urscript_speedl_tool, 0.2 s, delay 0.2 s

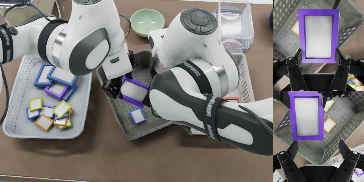R 44 704 391, -20 97 13, 45 -3 89, 87. L -42 718 408, 16 99 -6, -43 2 -90, 66. Camera 858, -1 88 48, 100 1 0

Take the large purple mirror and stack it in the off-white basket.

speedl(in_tool([0.003, -0.002, 0.002, 0.03, 0.02, 0.01]), a=5) # right
rq_move(1) # right
speedl(in_tool([0.000, 0.000, 0.000, 0.00, 0.00, 0.00]), a=5) # left
rq_move(109) # left
